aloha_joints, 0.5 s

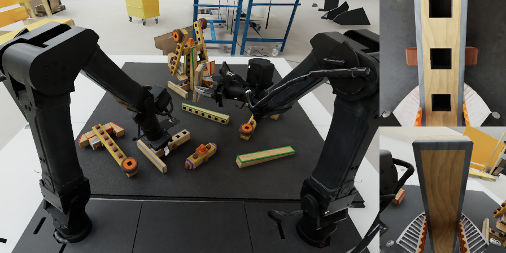R joints 23 101 43 50 -45 -24, 382 -25 230, 44 90 -7, 86 -39 33, 31. L joints -28 103 49 -21 4 18, 287 108 27, 18 -20 -96, -74 -68 0, 31. Camera -218 11 557, 77 0 -64, 1 -100 1
[-0.485, 1.792, 0.850, -0.359, 0.078, 0.309, 0.34, 0.407, 1.764, 0.759, 0.875, -0.788, -0.424, 0.34]

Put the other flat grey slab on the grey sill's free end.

[-0.485, 1.792, 0.850, -0.358, 0.078, 0.305, 0.21, 0.421, 1.644, 0.796, 0.464, -0.752, -0.138, 0.22]
